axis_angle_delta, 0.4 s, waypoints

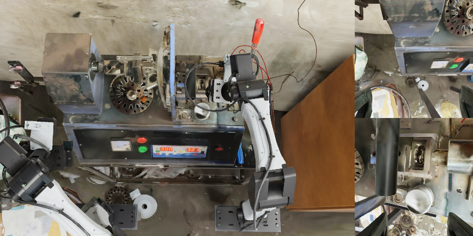R 374 -118 167, 26 36 -90, 7 -93 -35, 57. L 188 329 274, 56 -2 -83, 0 -100 2, 83. Camera 6 -4 1342, 24 0 -97, 2 -100 0

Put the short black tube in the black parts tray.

right position: 0.6 5.4 -1.4; rotation: 0.14 0.89 -0.42 8.1; gripper: 5.6
left position: 0.0 0.0 0.0; gripper: 8.4
